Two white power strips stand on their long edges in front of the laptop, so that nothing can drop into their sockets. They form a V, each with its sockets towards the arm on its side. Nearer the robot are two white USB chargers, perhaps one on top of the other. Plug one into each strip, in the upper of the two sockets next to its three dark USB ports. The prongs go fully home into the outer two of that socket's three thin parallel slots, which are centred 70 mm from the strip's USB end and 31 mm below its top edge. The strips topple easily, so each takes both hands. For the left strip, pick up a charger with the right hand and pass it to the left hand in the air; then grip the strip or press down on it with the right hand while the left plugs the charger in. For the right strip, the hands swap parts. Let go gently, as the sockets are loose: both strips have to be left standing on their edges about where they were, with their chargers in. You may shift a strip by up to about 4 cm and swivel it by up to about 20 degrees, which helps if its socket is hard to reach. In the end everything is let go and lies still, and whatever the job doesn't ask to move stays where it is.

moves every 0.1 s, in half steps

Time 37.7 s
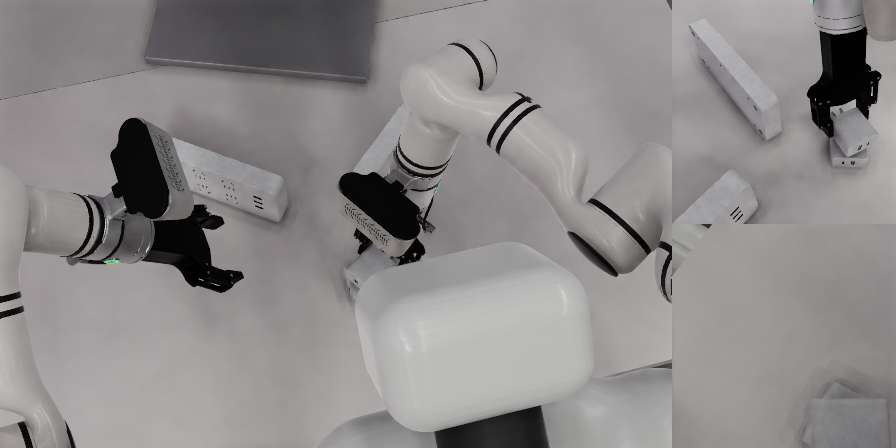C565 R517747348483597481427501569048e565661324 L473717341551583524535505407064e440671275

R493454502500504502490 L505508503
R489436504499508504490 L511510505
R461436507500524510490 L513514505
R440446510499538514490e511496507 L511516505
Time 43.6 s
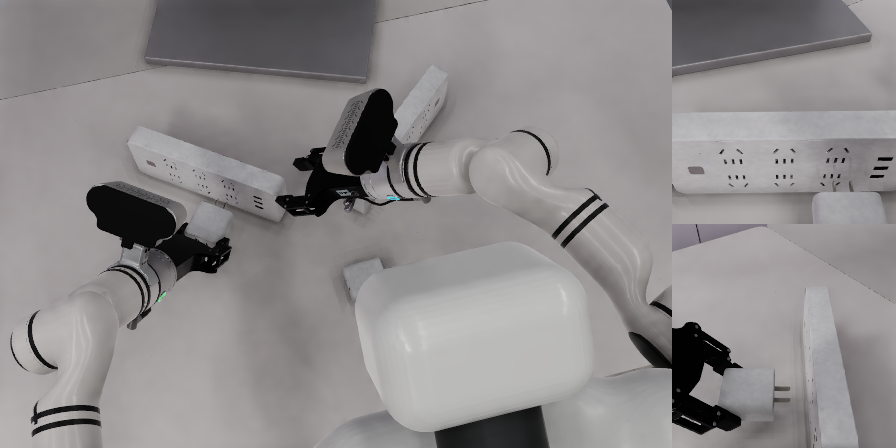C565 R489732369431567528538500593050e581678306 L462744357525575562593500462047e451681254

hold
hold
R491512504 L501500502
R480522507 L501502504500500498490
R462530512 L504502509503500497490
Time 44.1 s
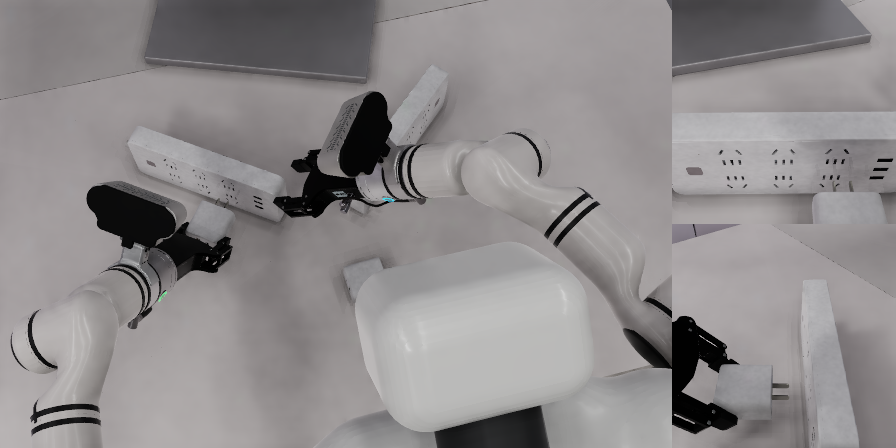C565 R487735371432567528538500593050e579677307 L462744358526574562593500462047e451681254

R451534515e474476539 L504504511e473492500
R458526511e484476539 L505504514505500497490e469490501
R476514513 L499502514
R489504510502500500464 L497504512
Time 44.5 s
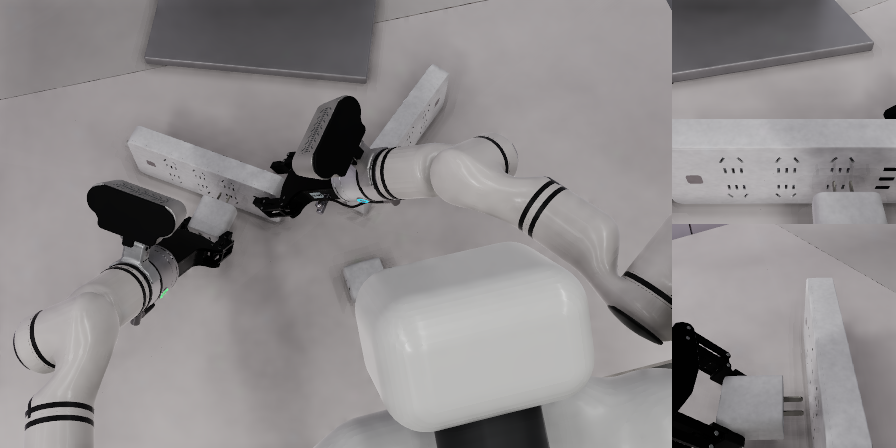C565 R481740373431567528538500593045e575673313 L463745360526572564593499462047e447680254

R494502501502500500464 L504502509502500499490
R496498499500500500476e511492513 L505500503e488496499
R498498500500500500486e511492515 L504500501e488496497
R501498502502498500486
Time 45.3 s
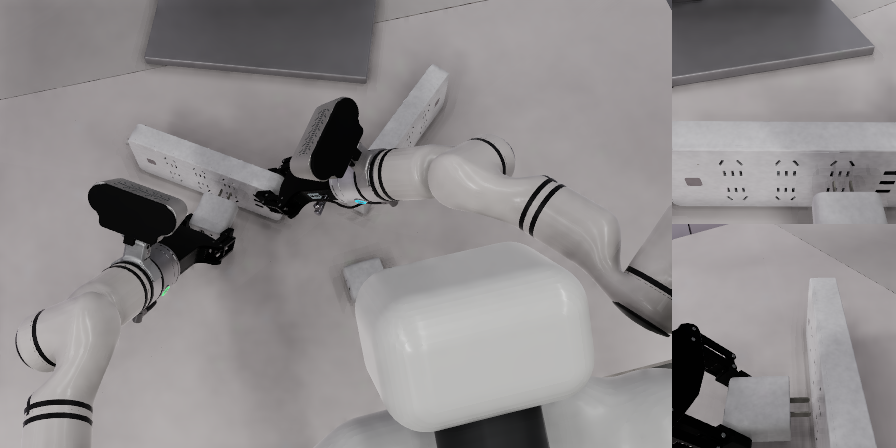C565 R480741373431567528538500592029e576673314 L463745361527571565593499463047e446679255

hold
hold
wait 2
L501500502
L501500506
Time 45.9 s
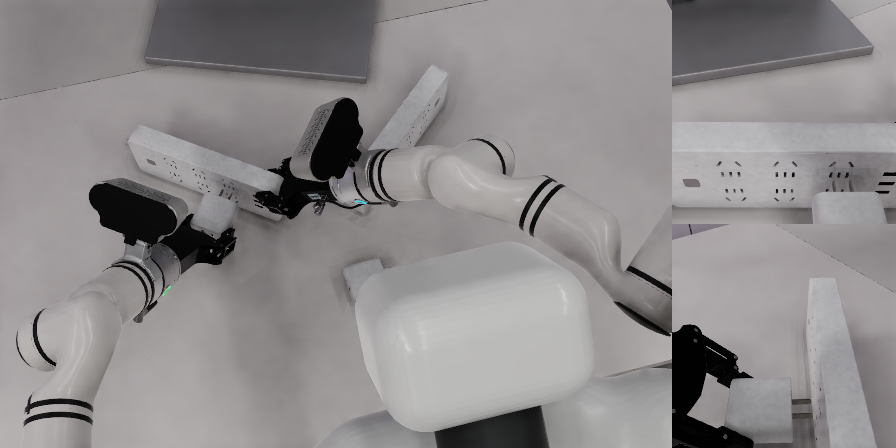C565 R480741373431567528538500593029e576673314 L463745362527571565593499462047e446679255

L502500509
L502498509
L502498507e483492504
L501500506e481490504
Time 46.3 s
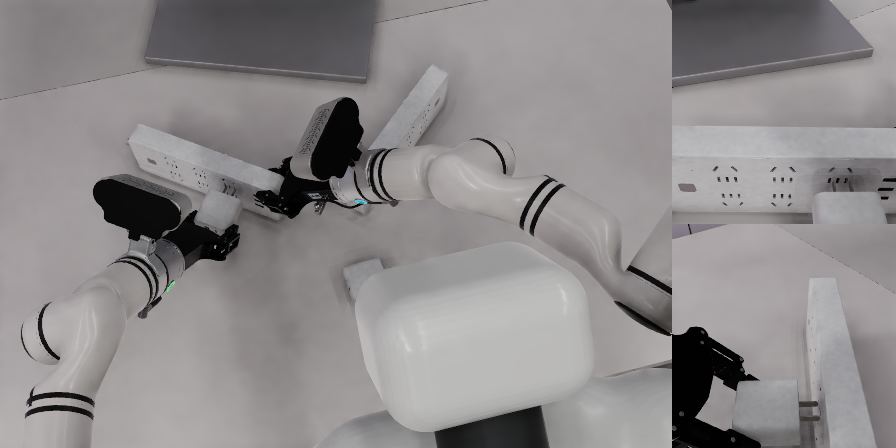C565 R480741373431567529538500592029e576673314 L464745363527572564593498462047e445678256

L497498505
L496498507
L499498506
L500496508
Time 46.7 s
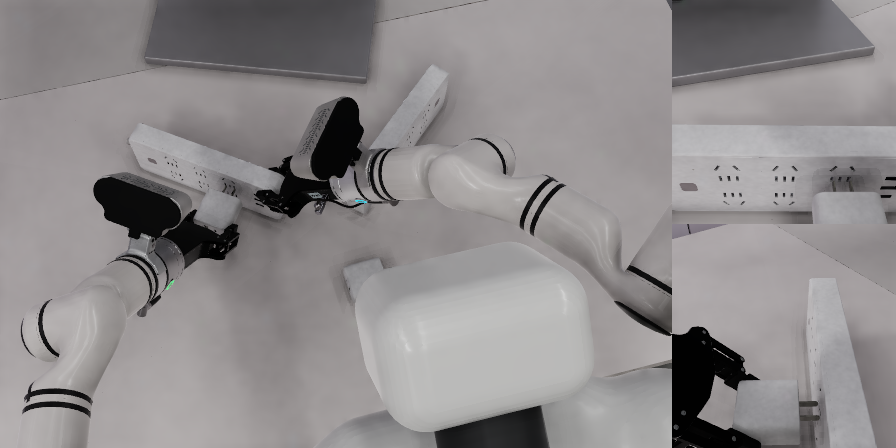C565 R480740373431567529538499592029e576673314 L464746363527572564593499462047e443678257

L501496506
L501496506e489496502
R499500498 L499496504e490496500
L499494506
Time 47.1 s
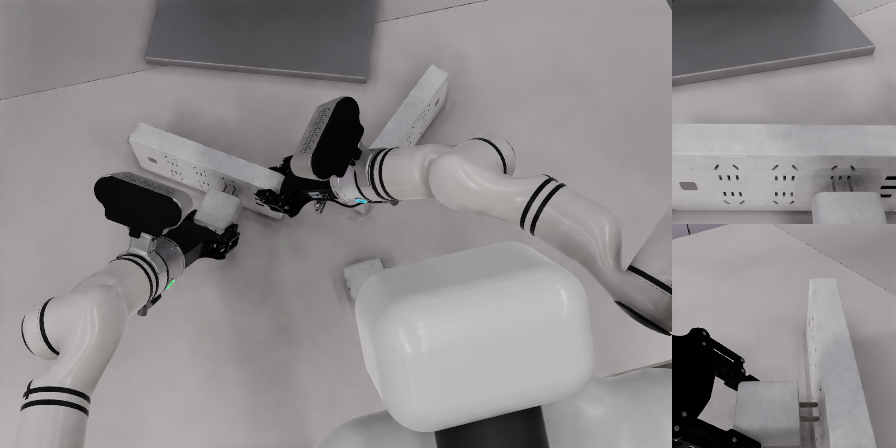C565 R480740373431567529538499592029e576672314 L464746363527572564593499462047e442677257

L501494506
L501494506
L501496504
L501496504
L501496504
L501496504
L501496504
L501496504
L501496504
L499498498504502501490
L496502493
L496498491
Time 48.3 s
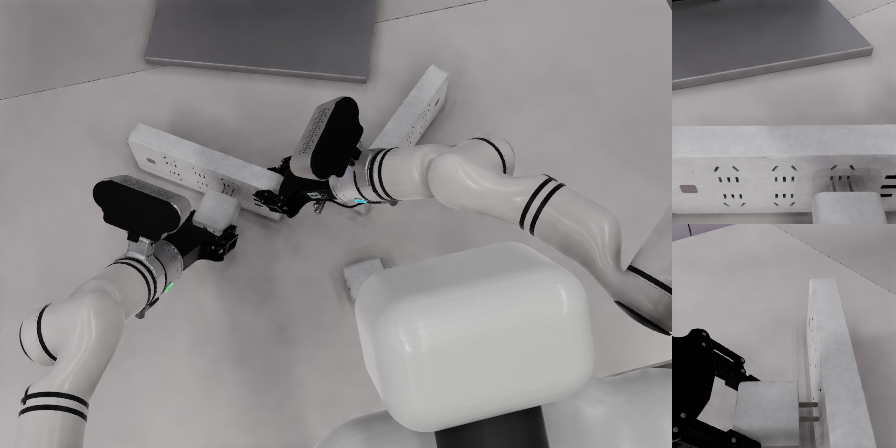C565 R480740373431567528538500592029e576672314 L464746363527571565592500461047e442677256

L496492493
L497494495
L497500495
L499502496
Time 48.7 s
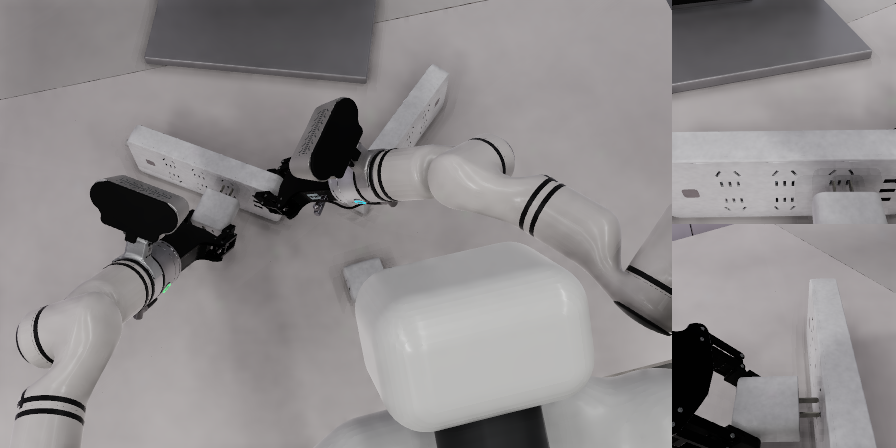C565 R480740373431567528538500593029e576672314 L463744362527571565592500462047e442677255

L499502496
L497502495
L497504495
L499504496
L499504498
L499502498
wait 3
L501502502505498497490
L503504505510498494490
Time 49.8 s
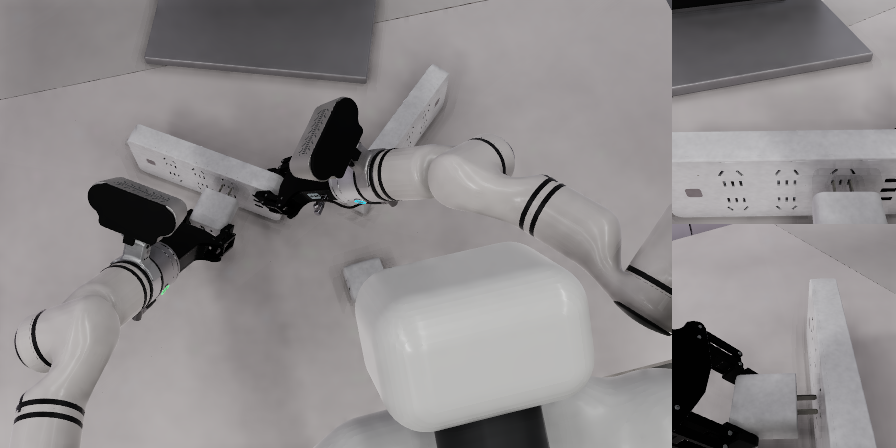C565 R480740373431567528538500593029e576672314 L463744363528569567592500462047e442677255

L504508501505498495490
L502504500
L503500505
L503500505
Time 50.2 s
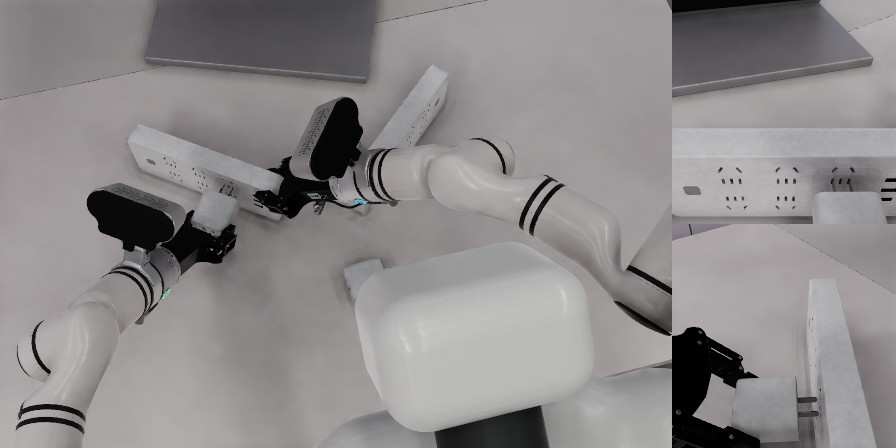C565 R480740373431567528538500593029e576672314 L463745363528568568593499462047e442677254

L503500505
L502500507e490494506
L502500507e488494507
L501498506
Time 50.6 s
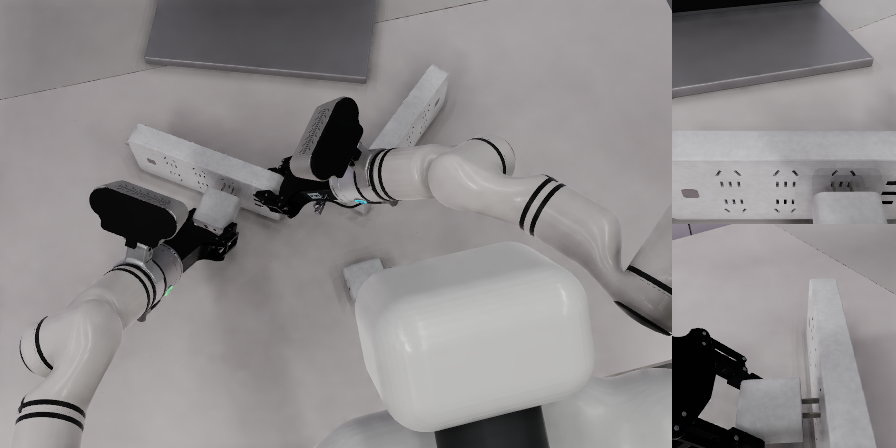C565 R480740373431567528538500593029e576672314 L464745364528568568593499462047e441677255

L501498504
hold
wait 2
L501498504498500501490
L501498506494500501490
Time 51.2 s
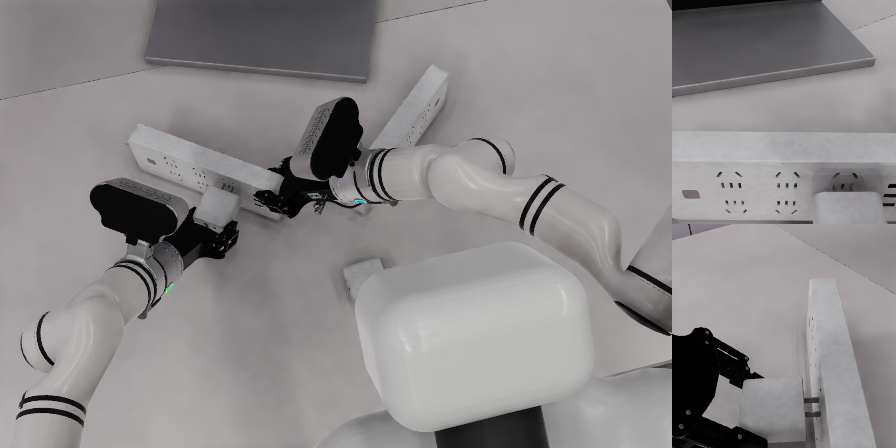C565 R480740373431567528538500593029e576672314 L464745364528569567593499463047e441677256

L504498509
L502500509
L502500509
L504500509
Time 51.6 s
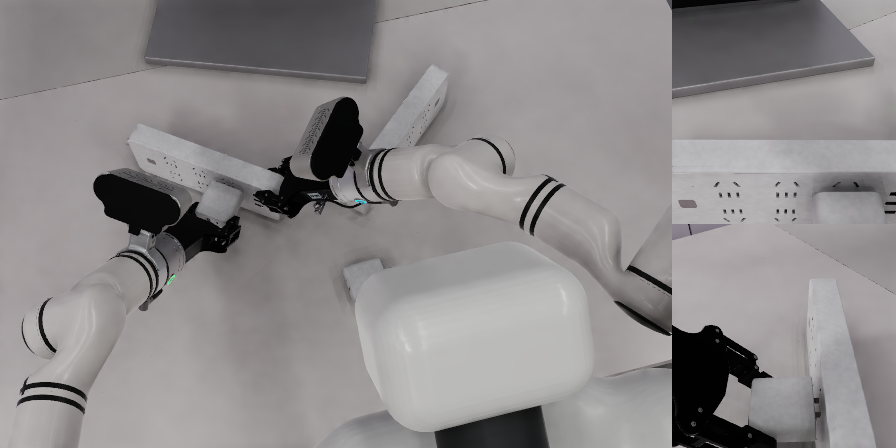C565 R480740373431567528538500593029e576672314 L465745366528570566592498462047e441676258

L504500509
L502498509
L501502504507500498490
L499504504514500495490
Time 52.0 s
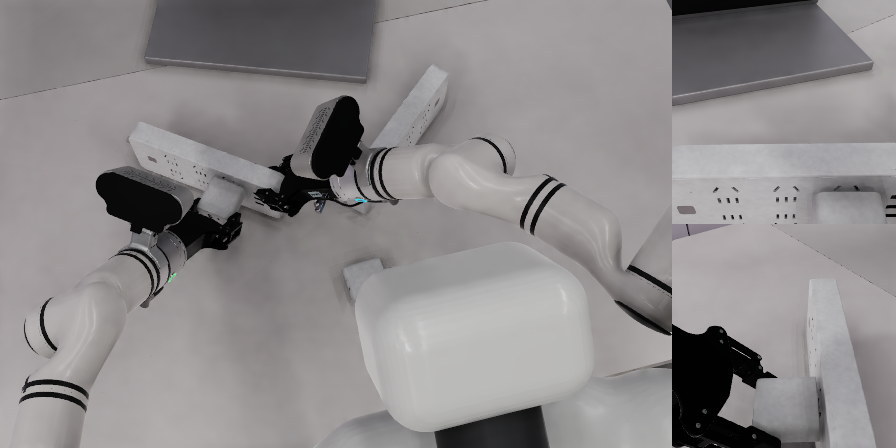C565 R480740373431567529538499592029e576672314 L465745367529567568592500461047e441676259

R499502496 L500508500517498490490
R499502496 L502508500519496488490
R499502496 L502506500511494490490
R497500495 L502504500501494494490e497498497
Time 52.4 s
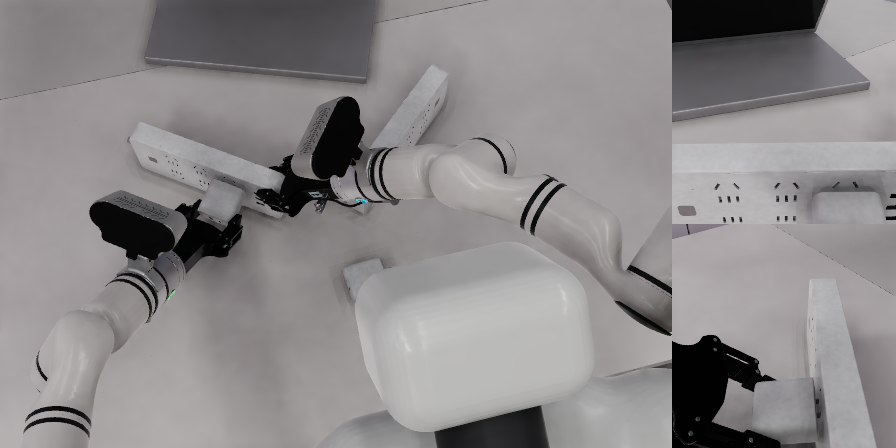C565 R481740374432567529538499592029e576673314 L465746367532558575592500461047e443678256

R497500495 Le491496502
R497500495
R497500495
R497500495
R497500495
R497500495
R497500497
R497500497
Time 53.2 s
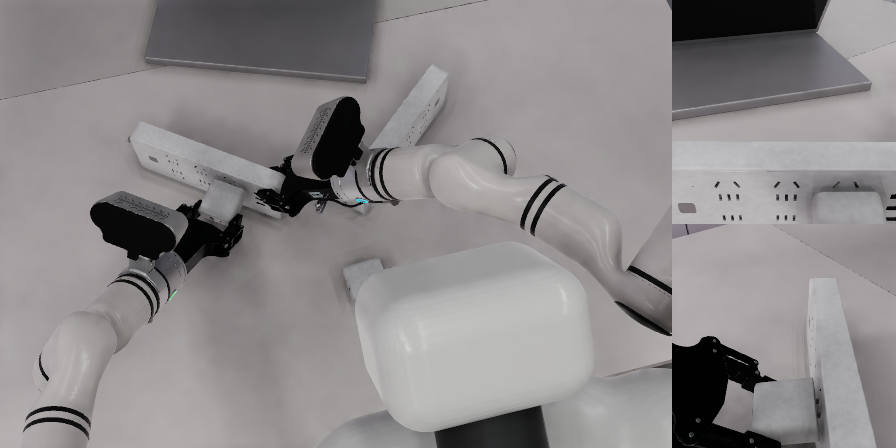C565 R481741374431567529538499592029e576673314 L465746367531558575592499462047e442677256

R497500497
R497500495
R497500495
R497500497 L498500500498500500516
R497500497 L498500500498500500516
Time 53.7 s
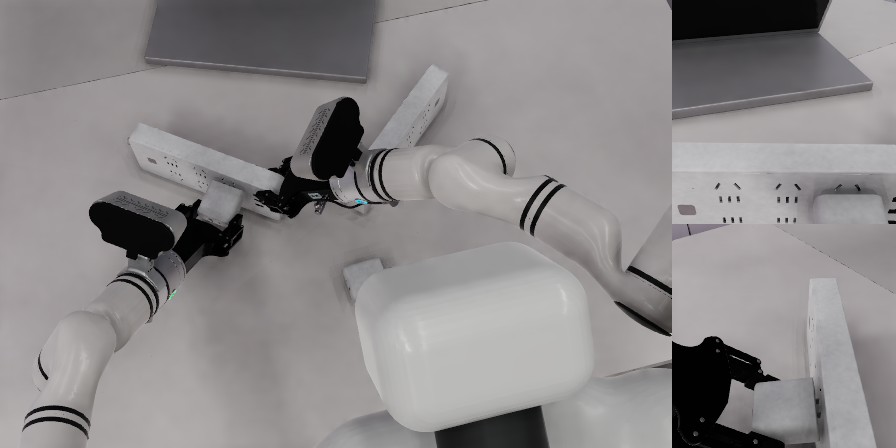C565 R480741373431567529538500592029e576673314 L465746367531559575593499462050e442677256

L500500500500502500513
R506500510
R506500510
R504500507
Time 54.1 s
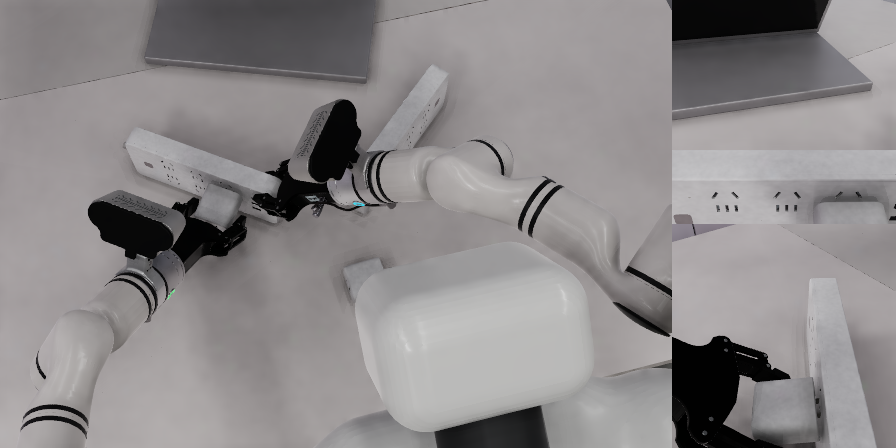C565 R480741372431567528537500593029e576673314 L465746367532558575592499462062e442677256

R504500507
R503500505500500500524 L499498496
R503500503500500500524 L496494491
R506496499498500500519 L489484477
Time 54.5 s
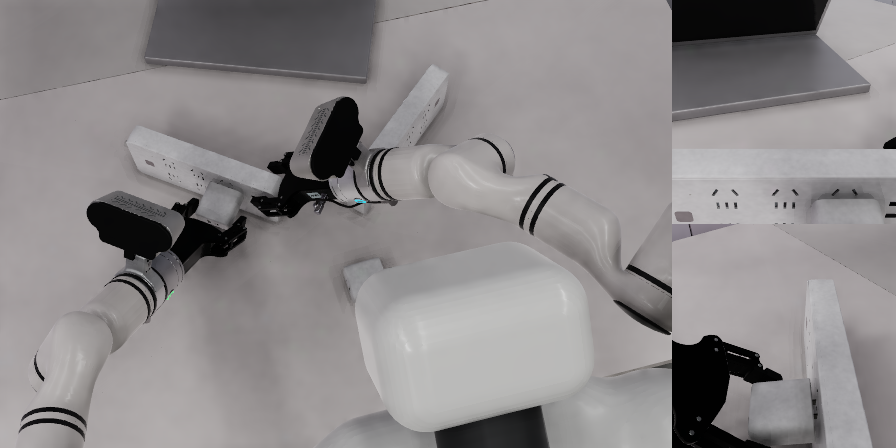C565 R480740373431567528538500593050e577672315 L465745366532558575592498462062e441677254

R510492494e523492514 L484478465
R521482491e542494512 L495470453497508505500
R533474491 L509466447494518509500
R547468484498502501500 L540474452492536515500
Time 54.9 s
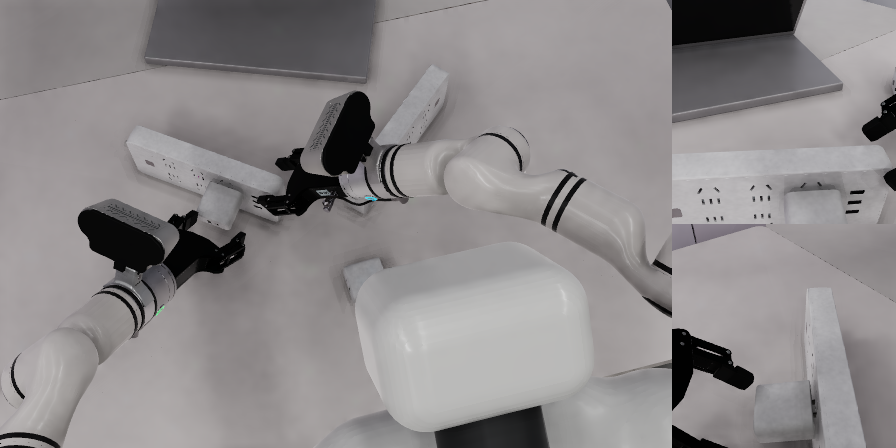C565 R484735371430566528538501592051e584672315 L467739357537561570588500453062e436674249

R554466474493504504500 L564488458488546518500
R556470464482514514500 L583500462485554519500
R553476457472520522500e575510460 L584506469487556521500
R552482453462524528500e573508454 L586514469487556520500
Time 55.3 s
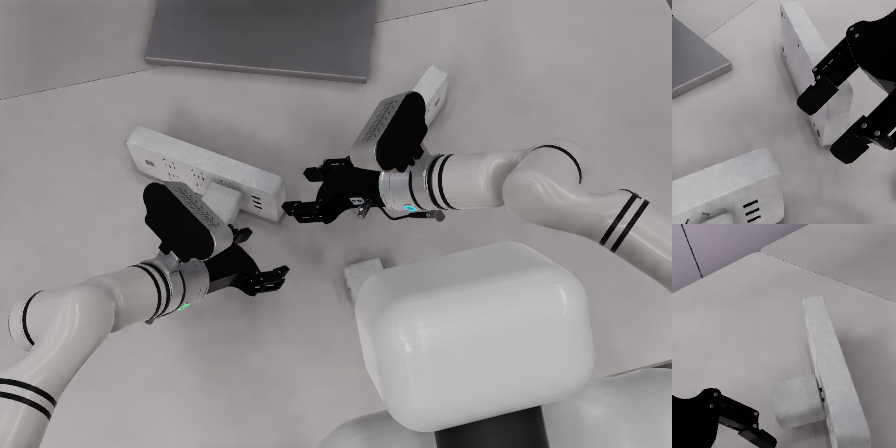C565 R493728363425561526546520587051e596675308 L484740349550573546565503424062e431669260

R552482455462524530500 L586516469487554520500
R548484454460528531505 L586526469486552517500
R547484452460528531505 L587534471486552517500
R545482451459528533505 L567530479489538512500
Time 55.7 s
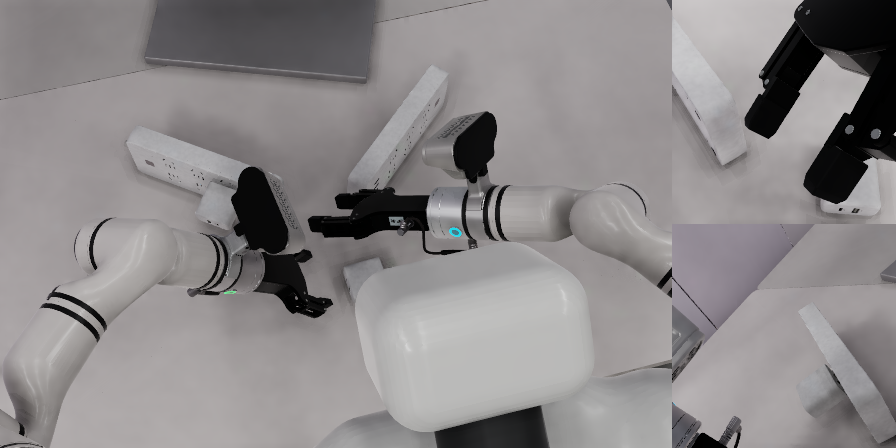C565 R501723354417549525552553568056e607677294 L499746343552583520535501406062e435666277

R546480453461528534500 L548518489494526507500e541502545
R544480453462528532500 L522510495497512503500e522506518
R544482453460526531500 L511502496
R545480451459526533500
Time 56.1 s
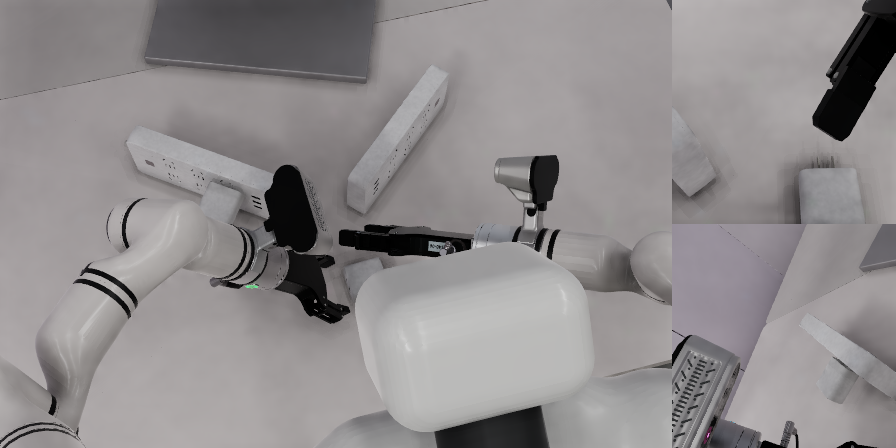C565 R508719346412539529548576544057e611678279 L504748341551585514527500404062e439666283

R543478451459528533500
R541478450459528533500
R540478452461528534500
R542476454461528534505e494472414
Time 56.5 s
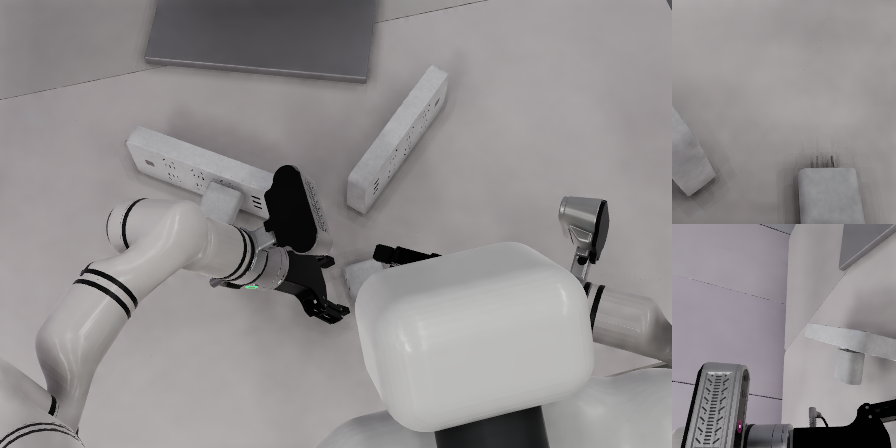C565 R518714336411525538530595508058e610674258 L504748341551585514527500404062e439666283

R544476455461528534505e494466421
R542478453462526532500
R540480454462524532500
R527484465474518525500
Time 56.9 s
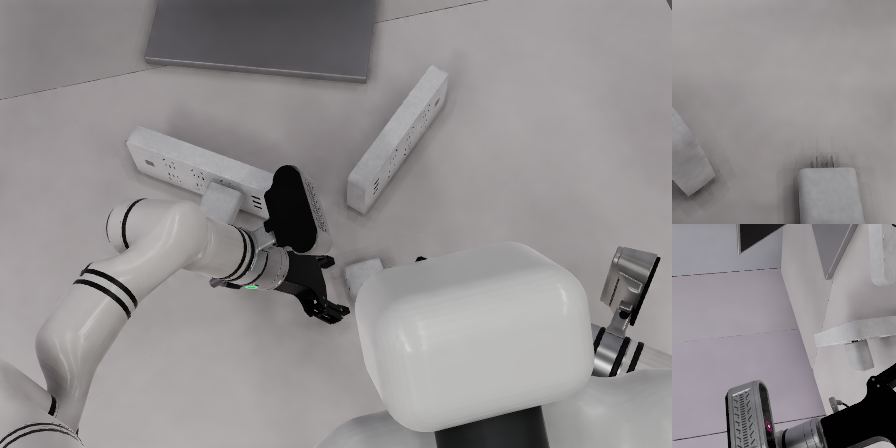C565 R525709327414517548508598480062e608668244 L504748341551585514527500404062e439666282

R520492476482512514500
R509494488492506508500
R501496494
hold
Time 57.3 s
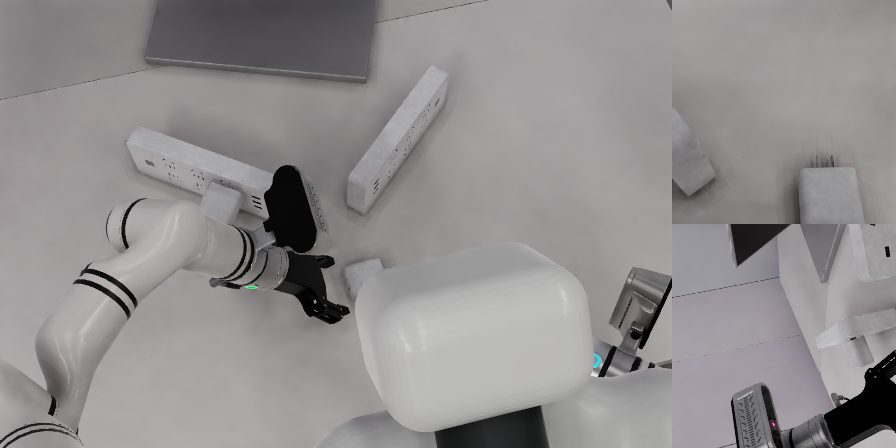C565 R527708325415515550503597475062e607665240 L503748341551585514527500404063e439666282

hold
hold
L517500508
L532498514500498500500
L555502521
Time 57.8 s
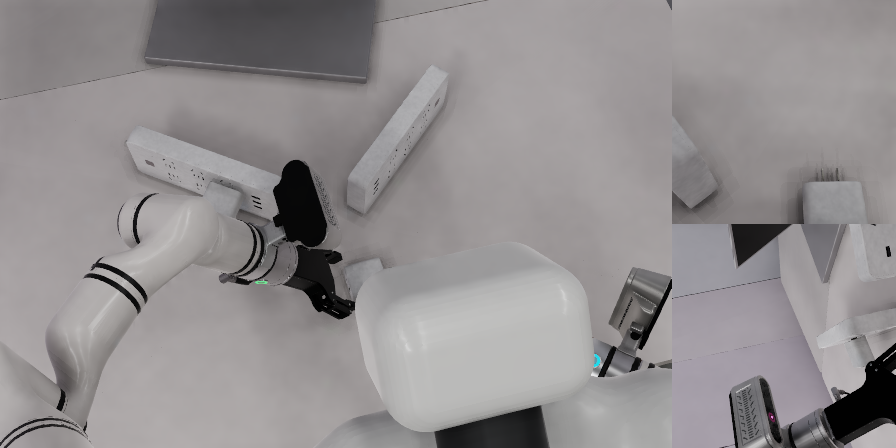C565 R527708325415515550502597475062e607666240 L506748343551585514528500404063e441666284

L568510525500498500500
L561522519
L547530511
L525530506
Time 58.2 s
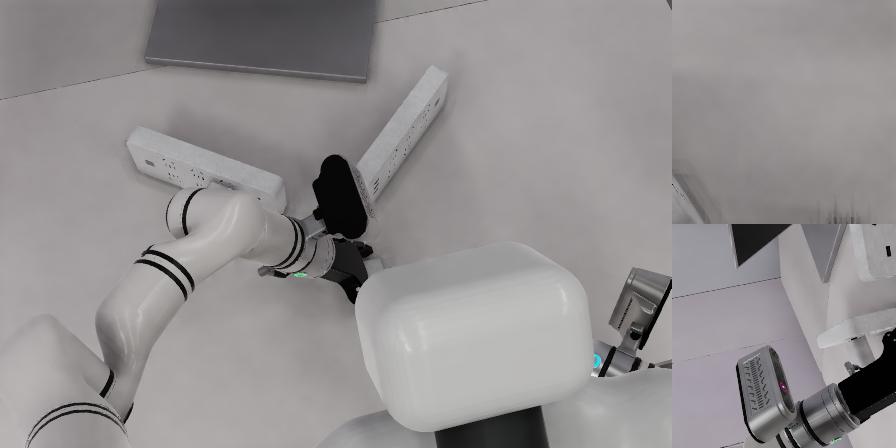C565 R527708325415515550502597475062e607666240 L516752347551585515529500404063e450667289

L519520505
L512510501
L508502500
L502500500500500500471
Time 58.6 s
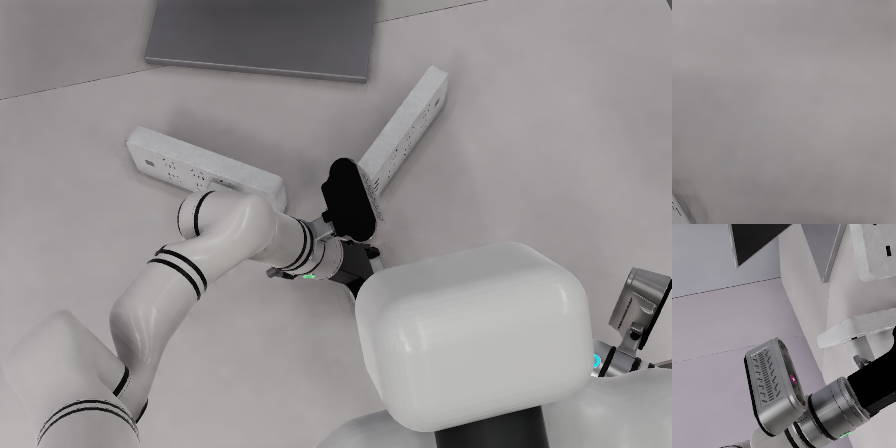C565 R527708325415515550502597475062e607666240 L518754347551585515529500404058e453668290

L502500500502500500471
L502500500500500500481
L500502500500500500487
L500500500500500500487
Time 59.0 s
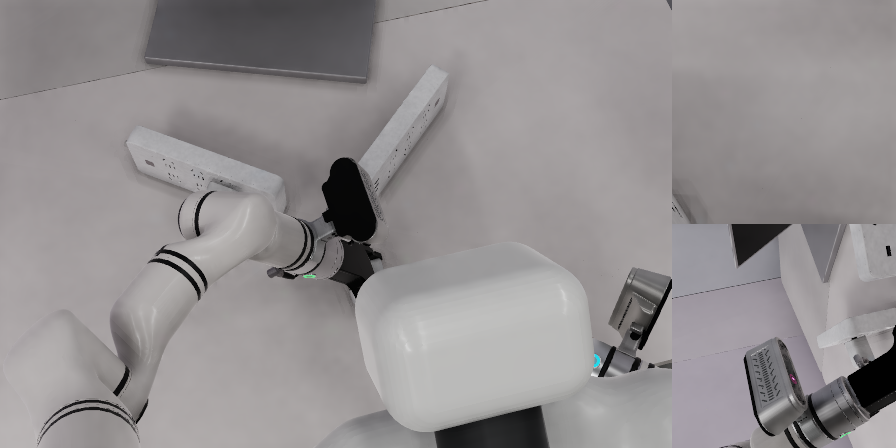C565 R527708325415515550502597475062e607666240 L519754347551585515529500404047e453668290

L500500500500500500487
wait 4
L500490500
R500500502 L500478500
R498500501 L500454502500498498490
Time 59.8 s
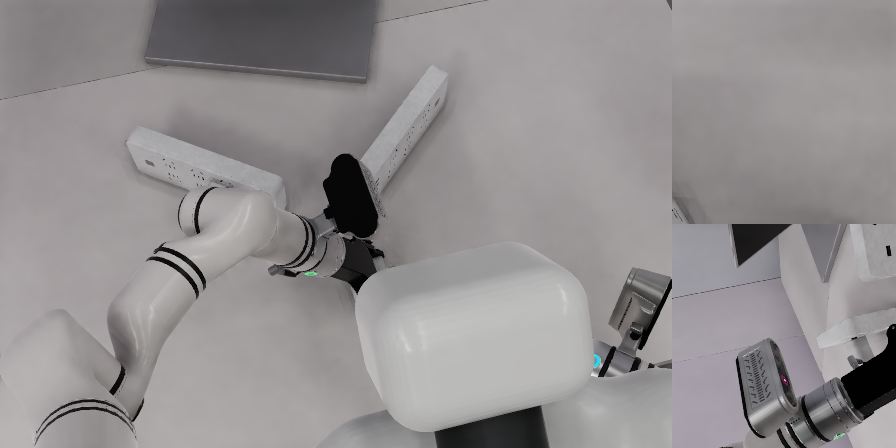C565 R527708325415515550502597475062e607666240 L519751347551585515529499404047e451667290

R495500503 L496440501499496496490
R495500503 L495444503489486485490
R495500505e513500507 L493456504481476477490
R495500505e515500508 L493468504474468469490
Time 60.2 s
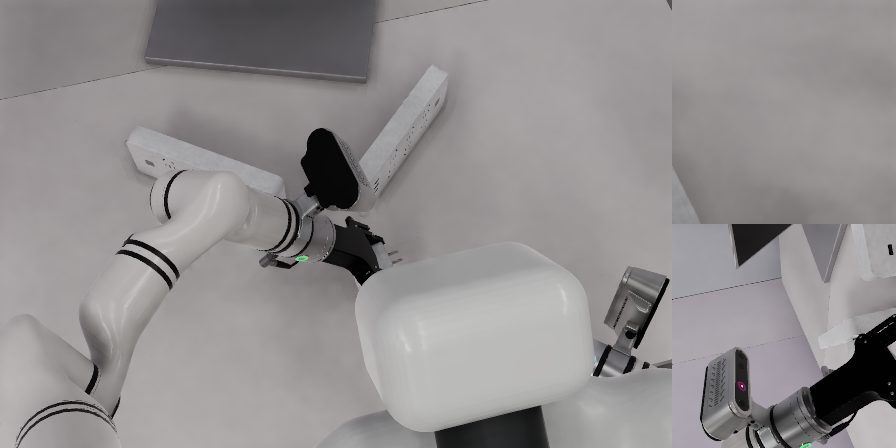C565 R526708326415515550502597475062e607666241 L519740348560579514540486409047e447666288

R495502503 L495474503471466466490
R495502503 L495476503470464464490
R495500503 L498474501470464464490
R495500503 L498476501470464464490
